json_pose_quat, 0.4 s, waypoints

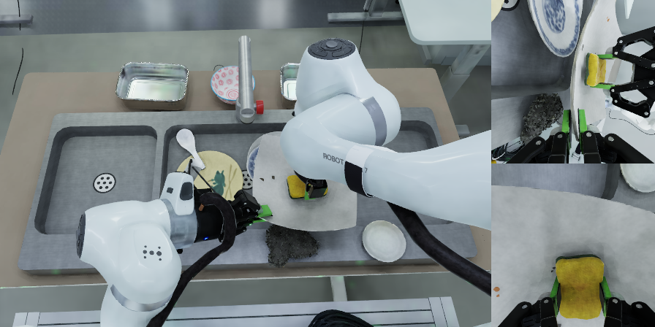R 347 -153 125, -18 -4 -98, -98 -9 18, 44. L 279 -53 144, 27 -84 -48, 32 -39 86, 8. Camera -4 4 878, 48 -3 -88, -4 -100 2
{"right": {"position": [0.347, -0.153, 0.125], "rotation": [0.076, 0.736, -0.671, -0.053], "gripper": 0.044}, "left": {"position": [0.279, -0.053, 0.144], "rotation": [0.510, 0.834, 0.210, 0.032], "gripper": 0.008}}

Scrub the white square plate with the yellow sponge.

{"right": {"position": [0.315, -0.150, 0.127], "rotation": [0.104, 0.735, -0.664, -0.089], "gripper": 0.005}, "left": {"position": [0.280, -0.053, 0.143], "rotation": [0.509, 0.834, 0.210, 0.034], "gripper": 0.000}}
